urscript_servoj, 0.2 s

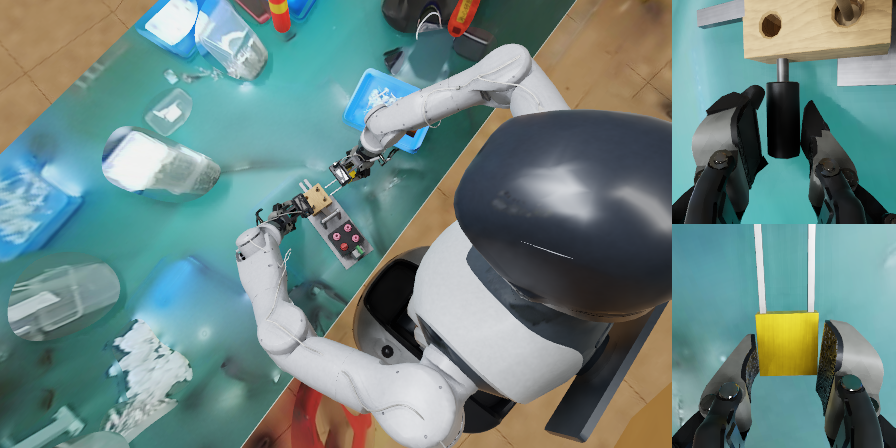R joints -8 -51 -27 -80 -27 -21 25, 425 -141 41, 11 41 -91, 97 -25 0, 39. L joints 23 -73 14 -39 80 -24 28, 496 64 26, 17 -68 -72, -88 22 -42, 22. Camera 215 203 1179, 12 -16 -98, -77 -63 1
servoj([-0.1315, -0.8827, -0.4708, -1.3910, -0.4654, -0.3710, 0.4325]) # right
rq_move(172) # right
servoj([0.4034, -1.2677, 0.2466, -0.6894, 1.4043, -0.4274, 0.4919]) # left
rq_move(208) # left

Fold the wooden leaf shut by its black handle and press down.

servoj([-0.1320, -0.8859, -0.4703, -1.3882, -0.4644, -0.3703, 0.4322]) # right
rq_move(199) # right
rq_move(236) # left
